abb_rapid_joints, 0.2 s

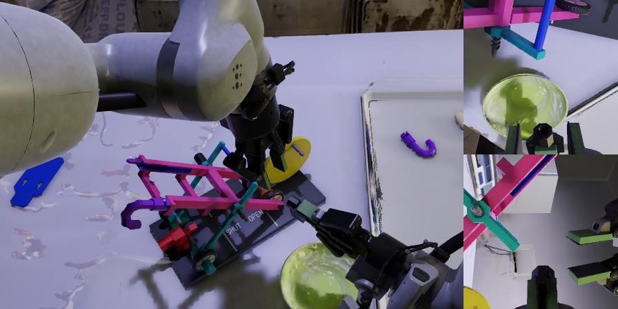R joints -65 55 62 -156 113 124 63, 400 -9 185, 51 85 14, -14 -8 99, 6. L joints -15 -4 -11 -131 -15 128 -69, 439 48 238, -6 -17 -98, 80 -59 5, 36. Camera -8 13 846, 62 13 -78, 9 -99 -9
T_ROB_R: MoveAbsJ [-65.4,55.3,62.0,-156.1,113.4,123.6,62.7], vmax, fine, tool0;
T_ROB_R: g_MoveTo 6.5;
T_ROB_L: MoveAbsJ [-15.2,-4.1,-11.0,-131.4,-15.2,127.8,-69.4], vmax, fine, tool0;
T_ROB_L: g_MoveTo 36.5;

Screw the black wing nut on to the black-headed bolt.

T_ROB_R: MoveAbsJ [-60.9,56.7,60.0,-158.7,125.2,120.3,44.4], vmax, fine, tool0;
T_ROB_R: g_MoveTo 0.0;
T_ROB_L: MoveAbsJ [-11.9,0.3,-7.9,-125.3,-7.1,123.7,-61.7], vmax, fine, tool0;
T_ROB_L: g_MoveTo 36.1;
